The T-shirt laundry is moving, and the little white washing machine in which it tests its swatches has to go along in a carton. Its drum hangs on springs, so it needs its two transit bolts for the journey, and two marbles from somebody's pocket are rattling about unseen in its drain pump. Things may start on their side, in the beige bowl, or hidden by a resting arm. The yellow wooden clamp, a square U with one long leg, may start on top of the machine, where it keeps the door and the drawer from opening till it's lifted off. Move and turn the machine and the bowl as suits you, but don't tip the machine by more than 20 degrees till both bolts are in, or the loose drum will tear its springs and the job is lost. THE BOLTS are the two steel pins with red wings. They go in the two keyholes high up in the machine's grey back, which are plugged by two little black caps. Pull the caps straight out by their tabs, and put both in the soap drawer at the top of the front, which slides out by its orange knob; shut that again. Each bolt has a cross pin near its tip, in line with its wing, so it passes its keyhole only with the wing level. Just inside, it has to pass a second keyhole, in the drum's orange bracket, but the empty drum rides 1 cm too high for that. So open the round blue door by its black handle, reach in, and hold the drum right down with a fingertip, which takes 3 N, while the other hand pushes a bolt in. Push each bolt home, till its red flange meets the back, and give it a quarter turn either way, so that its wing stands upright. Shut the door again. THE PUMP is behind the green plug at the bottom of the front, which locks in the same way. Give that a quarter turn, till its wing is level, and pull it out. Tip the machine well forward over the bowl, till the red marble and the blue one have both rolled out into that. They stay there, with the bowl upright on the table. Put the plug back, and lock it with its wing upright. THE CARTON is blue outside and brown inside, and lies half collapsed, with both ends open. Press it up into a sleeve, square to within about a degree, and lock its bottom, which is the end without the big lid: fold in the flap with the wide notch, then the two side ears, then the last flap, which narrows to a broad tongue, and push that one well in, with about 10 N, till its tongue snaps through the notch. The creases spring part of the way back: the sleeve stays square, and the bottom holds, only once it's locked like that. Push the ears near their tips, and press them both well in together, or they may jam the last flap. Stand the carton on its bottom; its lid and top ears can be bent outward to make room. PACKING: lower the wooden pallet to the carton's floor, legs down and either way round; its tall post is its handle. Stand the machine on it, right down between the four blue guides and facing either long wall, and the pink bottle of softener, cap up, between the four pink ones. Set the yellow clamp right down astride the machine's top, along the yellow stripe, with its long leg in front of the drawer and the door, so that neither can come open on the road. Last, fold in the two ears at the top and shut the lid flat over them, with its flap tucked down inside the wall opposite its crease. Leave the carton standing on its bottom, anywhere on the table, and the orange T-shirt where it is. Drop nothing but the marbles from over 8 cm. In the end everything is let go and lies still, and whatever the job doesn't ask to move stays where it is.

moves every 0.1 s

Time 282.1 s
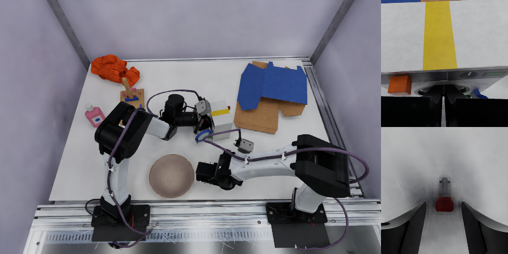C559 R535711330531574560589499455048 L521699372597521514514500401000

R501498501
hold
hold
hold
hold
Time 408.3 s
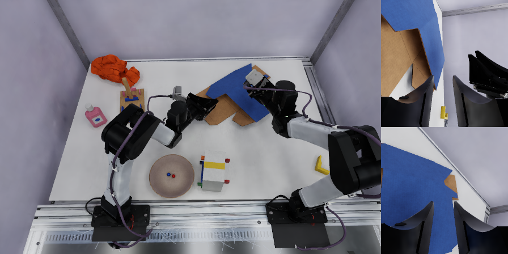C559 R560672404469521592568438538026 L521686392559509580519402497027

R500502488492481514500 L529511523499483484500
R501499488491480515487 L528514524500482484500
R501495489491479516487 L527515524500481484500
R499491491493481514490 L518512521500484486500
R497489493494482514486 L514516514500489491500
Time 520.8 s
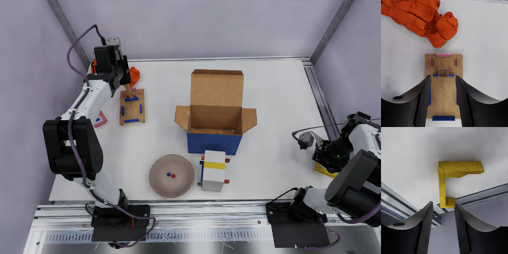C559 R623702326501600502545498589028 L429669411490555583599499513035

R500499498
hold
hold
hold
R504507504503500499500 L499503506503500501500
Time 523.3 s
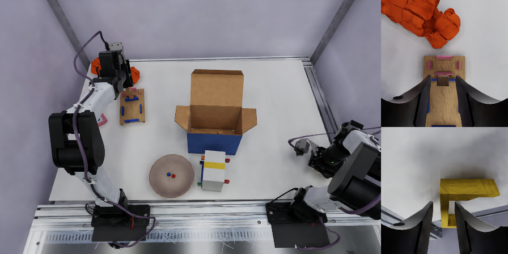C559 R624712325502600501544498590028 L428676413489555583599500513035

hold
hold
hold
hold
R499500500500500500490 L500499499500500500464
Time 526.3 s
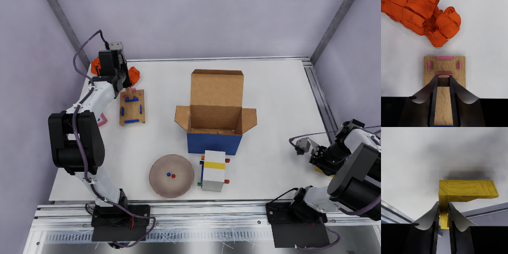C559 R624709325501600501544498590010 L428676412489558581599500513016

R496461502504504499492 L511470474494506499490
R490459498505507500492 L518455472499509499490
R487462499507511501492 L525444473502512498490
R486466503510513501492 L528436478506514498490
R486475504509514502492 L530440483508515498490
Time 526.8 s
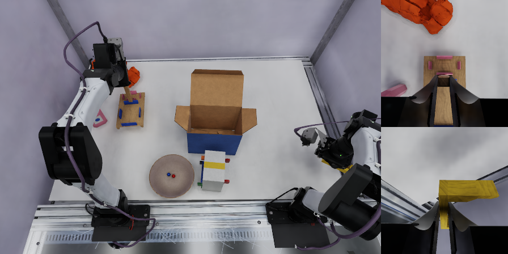C559 R622695327504599511552489585010 L433664403495562579600500506016

R487484508509515503492 L531448483506516498490
R490487513510517504492 L531453482505516498490
R492489517512517504492 L530455484505516498490
R494489521513517504492 L532452483506517498490
R495489524514517504492 L533449481507518497490
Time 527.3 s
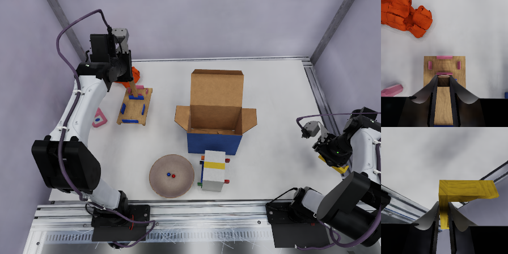C559 R617693328500598518566487574010 L442651398508560580600498491016

R498489528515516503492 L532450481507518497490
R500490531516517504492 L534451480507519497490
R500490534517517504492 L535452478507519498490
R500490535517516504492 L534455479506519498490
R500491537517516505492 L535455476507520498490
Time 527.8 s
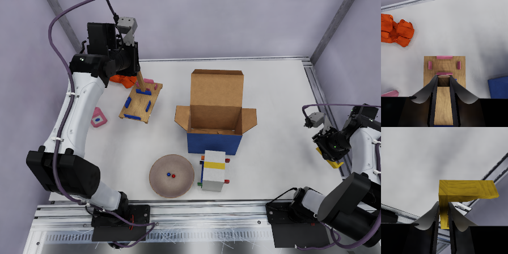C559 R615692335499596529580483558010 L453638393524556579596497473016

R501491539517516506492 L535455475507521497490
R501492538516515507492 L534458474507520497490
R501492540516515508492 L536457472507521497490
R501491542517515508492 L536457471507522497490
R501490542517514508492 L535458471507522497490
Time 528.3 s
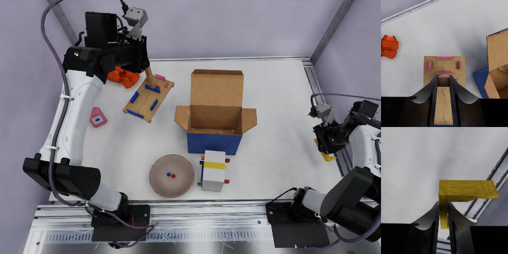C559 R614693344495591540590486541010 L464626386540552575589497454016

R501490543517514508492 L535459470507523497490
R500489544517514509492 L537463469506524497490
R500490543517513509492 L535469471505523497490
R500489545517514511492 L537473471505524498490
R500489547518514512492 L538477472504525498490
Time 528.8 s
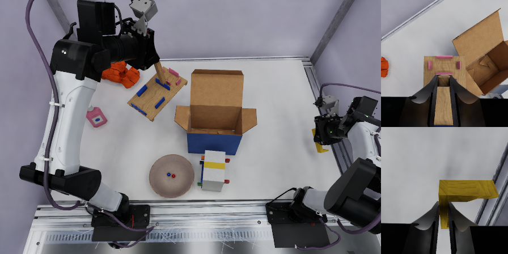C559 R613693354492586551597494525010 L475612376558546568576500435016

R500489544516512511492 L534482476503523499490
R499488546517512512492 L536482475503525498490
R498487549518513513492 L537483472504526498490
R499486544516511511492 L532486475503523498490
R498486546517511513492 L535487473504525498490
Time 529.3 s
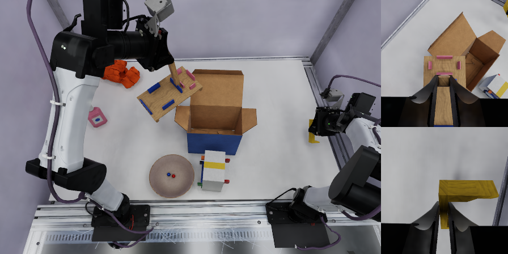C559 R611693365488578561599508510010 L486606368573543553558502419016

R497486548517511516492 L536487472504526498490
R495485553519512519492 L542489470505530498490
R494485556519512521492 L545492468505532498490
R493482557519511522492 L546499471504533499490
R493481556519511522492 L546505474504532500490
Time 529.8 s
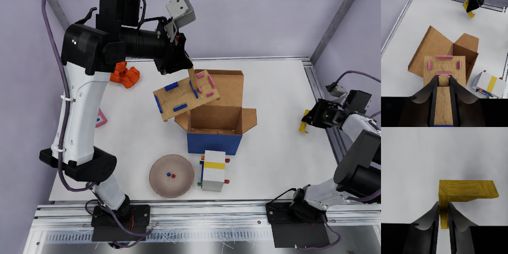C559 R608695378480568571595532496010 L500603360586541531531507405016

R492479553518509522492 L546513481503530500490
R493477551518508521492 L545521485502528501490
R495475544517506517492 L536519489501523500490
R496475541517505516492 L532521494501519501490
R495474540516504515492 L530524495499517501490
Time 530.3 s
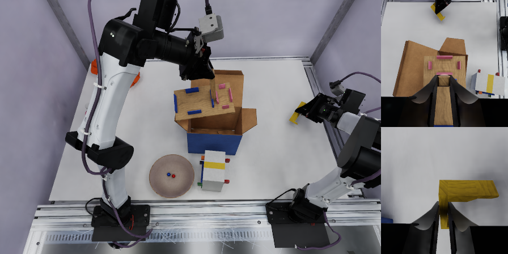C559 R605695389473556578583555489010 L513612358589545510507508401016

R495475539516503515492 L528525496498515501490
R493477540515502517492 L529530496496514502490
R492476541515502520492 L528534497494513502490
R494475535514501515492 L522526496495511501490
R492475535514500517492 L518524495494510501490
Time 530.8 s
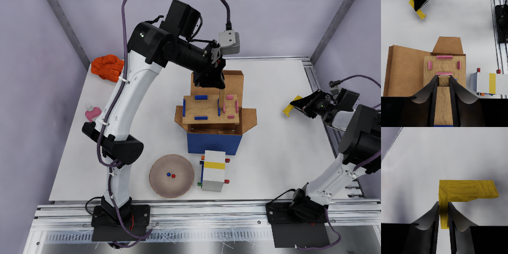C559 R602696398465545582567573488010 L521624359586552499497504400016

R490475536514500519492 L516520496495509500490
R489477540514499522492 L514515494495508499490
R487481540513499524492 L512510493496507499490
R487480542512498524492 L511509492497506499490
R487477545512497523492 L511511492498505501490
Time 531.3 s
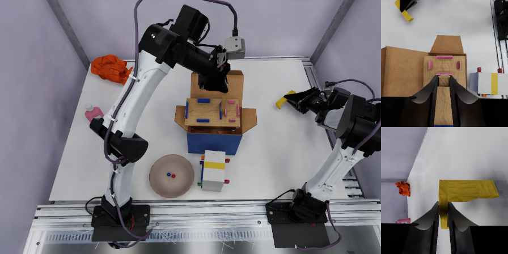C559 R598698409456531584542590489010 L524629360584554495494501400016

R489475545513497520492 L511512492498505501490
R491474541512497516492 L511511494499505501490
R494475527511498510492 L509510496498504501490
R496478520510499506492 L507507499499503500490
R497482515510499503492 L505505499499503500490
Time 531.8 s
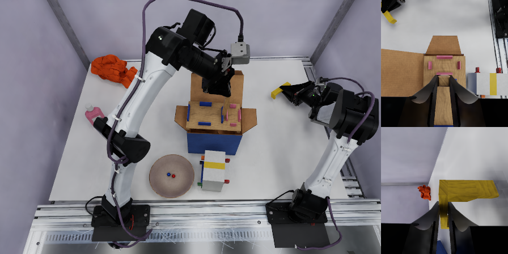C559 R595697420450520584524597492010 L526632359582556493492500400016

R498490513510499501492 L504502497499503499490
R498496510509499500492 L504500496499503498490
R498498507508499499492 L504500496499503498490
R498493506509499498492 L503500496499503498490
R499490507509499497492 L503500496499503498490
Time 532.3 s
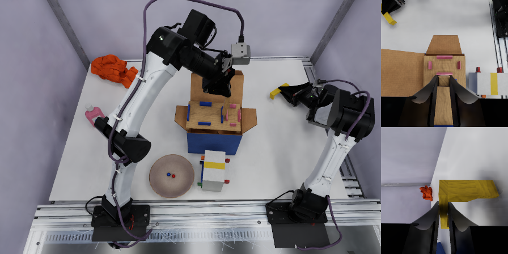C559 R595700421449518584522597492010 L526632359582557493491500400016

R499492507509499497492 L503500496499502498490
R499494506508500497492 L503498497
R499497506508500497492 L502496498
R499498505507500498492 L500491498
R499498505506500498492 L499491498
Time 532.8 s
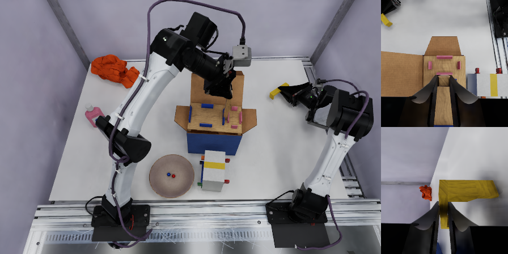C559 R595700422449515584523597496010 L528634358582556490489498401016

R499498505505500498492 L498492498
R499497505504501498492 L498493498
R499497505504501499492 L498493498
R499497504504501499492 L498493498
R499497504504501499492 L498495499
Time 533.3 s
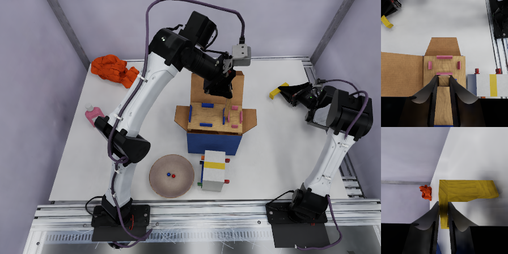C559 R595700422449514585523597498010 L527633358583555491489499401016

R499497504503501499492 L499498500
R500497504
R500497503
R501497502
R502497501
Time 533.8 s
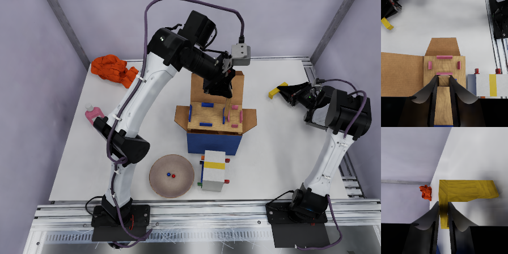C559 R594700423449513585523597499010 L527632358583555491489500401016

R502497501
R502497501
R502497501
R501497501
R501498500
R501498500
R501498500
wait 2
R501501500 L502501502501499500490
R501503500 L505501505502497500490
R500503500 L503502504502497501490
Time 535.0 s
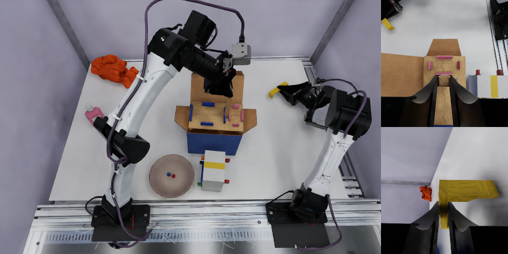C559 R594700423449513585523597500010 L528632359584554492490500401016

R500503500 L501503501501497502490
R500504499500500500514 L500502502502498501490
R500504499 L501502504503498500490
R500504499500500500507 L501504505504498499490
R500505499 L500507505504498499490
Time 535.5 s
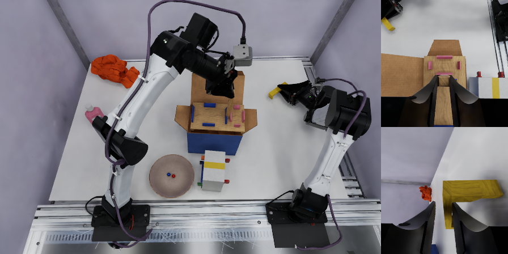C559 R594700423449512585524597501020 L529634359584554492491500400016

R500505499 L500509504504498500490
R500504499499500500504 L500512504503498501490
R500502500499500500509 L500515505
R500500500500500500508 L500518505
L500513505
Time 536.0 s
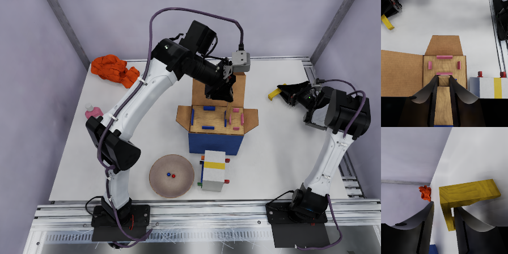C559 R594701423449512585524597500026 L529639358584554492491500400016

R500500500500500500505 L499507504503499501490
R500501500500500500505 L499504503503499501490
L497505501
L497506501
L497507500502499502490
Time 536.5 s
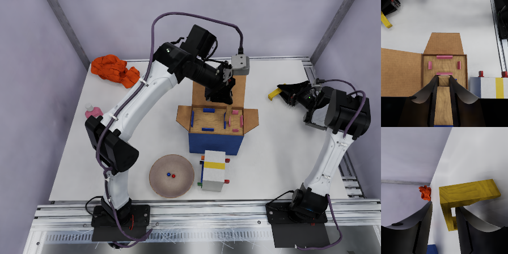C559 R594701423449512585524597500030 L529641358584554492491499400016

L496506500501499502490
L497505500
L497504500
L497503500
L497502501
L497502500
L497502500
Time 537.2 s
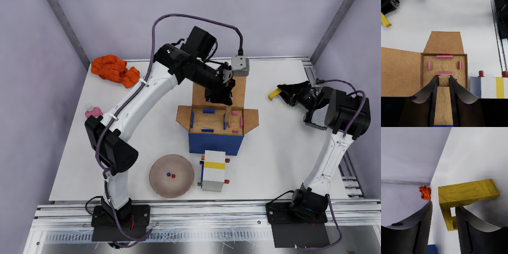C559 R594701423449512585524597500030 L529642358583555492491499400016

L497502500
L497501501
L498501501
hold
hold
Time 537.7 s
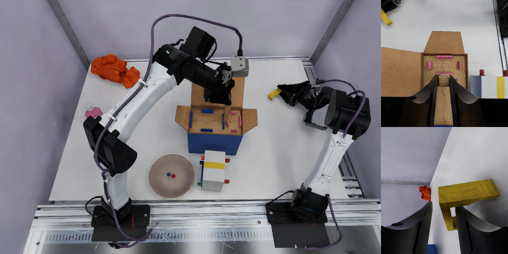C559 R594701423449512585524597500030 L528642359583555493492500400016

hold
hold
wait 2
R502499493500499500500 L500504499499501503490
R505499487 L500507499498503505490
R508500481 L504508504501502502490
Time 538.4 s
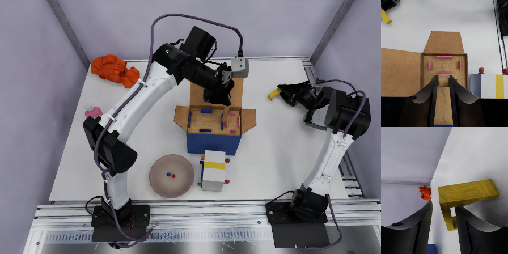C559 R595702422449512585524597500030 L527641358582556494492501400016

R510500476 L510511510503502499490
R510498476 L510523511
R508493479 L509526510
R503486483501498499500 L508524508
R500481485499498499500 L507519507502501498490
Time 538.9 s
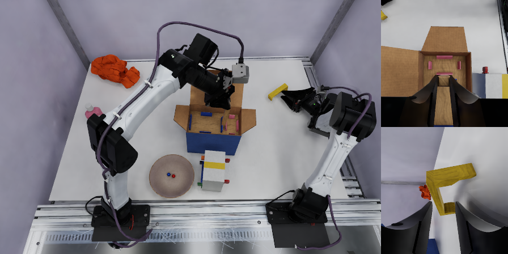C559 R599704416450514586521598497031 L528650359581558492491499400016

R499473484497498499500 L506514506503501497490
R500466484496498498500 L505510505504501496490
R500459488500502492500 L504509504504500496490
R500457491503506486500 L504509504504500496490
R497469494502511481500 L505509506504500496490
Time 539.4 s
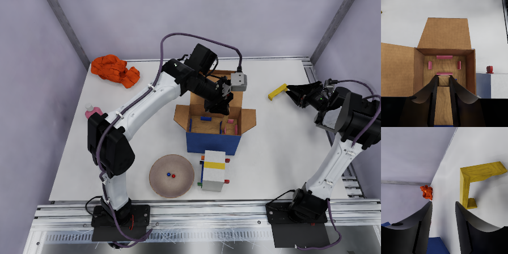C559 R600690414454515587528596499031 L528658359581558492491499400016

R496482497499515479500 L506510507504500496490
R494494499495517478500 L507513507504500496490
R493503499492518477500 L507516507504500496490
R496506499491519477500 L505518505503500497490
R499507498490520476500 L504519504502500497490
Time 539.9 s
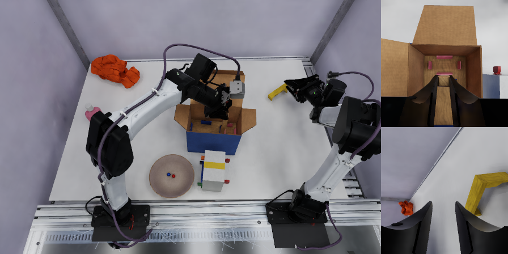C559 R597685416475525593550586491031 L529666359581558492491500400016

R501507497489521476500 L503516502501500498490
R502508496488521476500 L502512501
R503509494487521477500 L502508502
R504509493486522477500 L503507503502500498490
R506507494485522477500 L503507503
